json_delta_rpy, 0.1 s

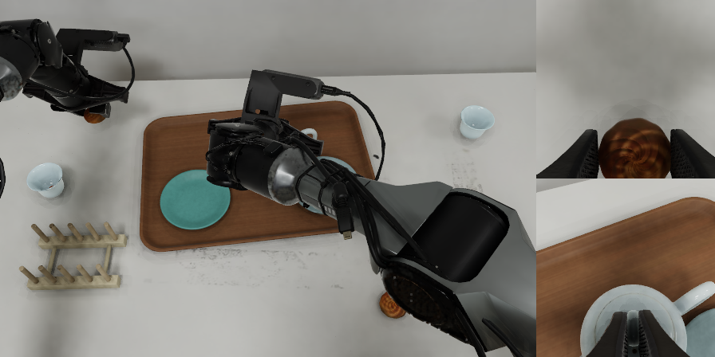R 481 -10 103, 70 -21 -68, -28 -96 1, 6. L 575 303 59, 34 -3 -94, -10 -99 0, 38. Camera 11 -3 672, 56 1 -83, -1 -100 -2

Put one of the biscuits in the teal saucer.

{"right": {"position": {"x": 0.5, "y": 0.2, "z": 0.9}, "grip": 0.01}, "left": {"grip": 0.33}}
